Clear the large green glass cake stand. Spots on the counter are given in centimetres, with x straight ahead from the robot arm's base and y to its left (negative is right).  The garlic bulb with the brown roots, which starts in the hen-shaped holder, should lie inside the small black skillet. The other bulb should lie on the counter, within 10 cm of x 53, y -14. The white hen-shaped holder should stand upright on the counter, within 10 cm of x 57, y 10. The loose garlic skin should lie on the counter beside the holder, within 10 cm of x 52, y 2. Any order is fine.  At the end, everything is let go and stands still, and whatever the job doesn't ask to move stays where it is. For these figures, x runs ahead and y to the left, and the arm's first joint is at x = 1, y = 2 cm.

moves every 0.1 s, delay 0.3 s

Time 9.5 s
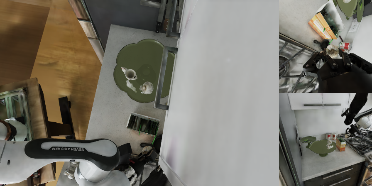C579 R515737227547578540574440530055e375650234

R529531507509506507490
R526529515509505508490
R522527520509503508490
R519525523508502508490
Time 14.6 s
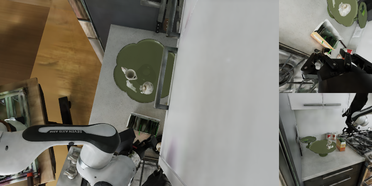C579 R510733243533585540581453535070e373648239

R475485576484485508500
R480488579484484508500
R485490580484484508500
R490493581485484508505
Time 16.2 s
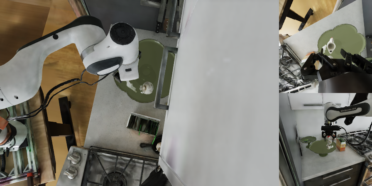C579 R491725312498600501559501581076e381656263

R501501504
R501501503
hold
hold
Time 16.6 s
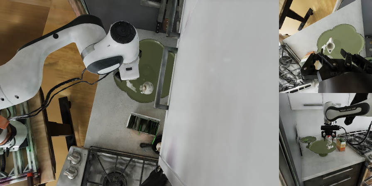C579 R492724313498600501559500581076e382657264

hold
hold
hold
hold
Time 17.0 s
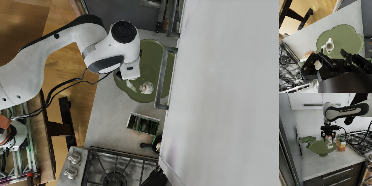C579 R492724313498600501558500582076e382658264

hold
R499510499
R498521499
R498530499
R500535500
R501534500
R501531500
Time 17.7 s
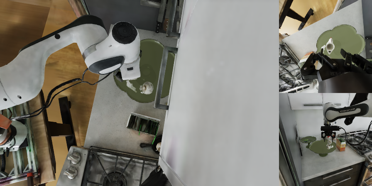C579 R491726313497600501557501582076e383658264

R501526499
R501521499
R502516498
R502512498
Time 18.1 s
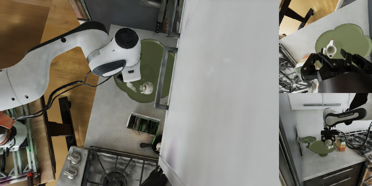C579 R491736313496600501557502582076e383659264

R502508498
R502505499
R502503499500501497460
R502502499500501497460
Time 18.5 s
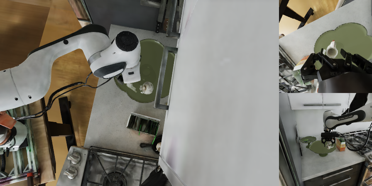C579 R491740313496600501557502582076e383659264

R502502499500501497460
R501501499500501498460
R499499498500501499460
R498499498500501499460
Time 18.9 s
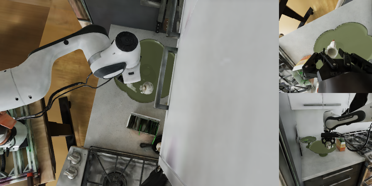C579 R492740313497600501557501582057e383659264

R498499497500501500460
R498499497500501500460
R499499498
hold
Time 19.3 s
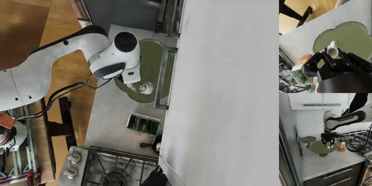C579 R492741314498600501557500582049e383658264

hold
R500499502
R500499502
R500499502
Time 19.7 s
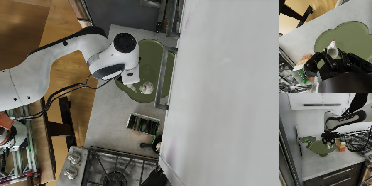C579 R491741313498600501557500582049e382658263

R500499502
R500499502
R500499502
R500499502
R500499502
R500499502
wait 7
R500487499500499500490
R499475499500497500490
R489469495499494501490
R477469490499490501490
R456479482499485502490
R438489474499483502490
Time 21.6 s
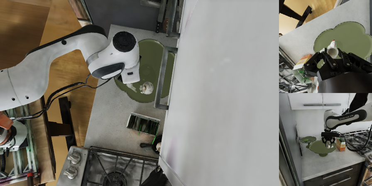C579 R492738313499600502557499582049e382657263

R421500465499481502490
R413507460499479501490
R419524462499477500490
R427540466499476499490
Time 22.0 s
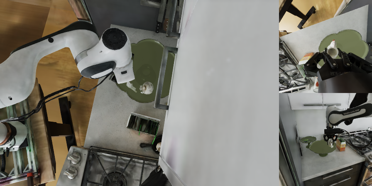C579 R483730310498600501547500588049e373651261

R448561476500477499490
R465576483500478499490
R480575489500482499490
R490568493500485499490
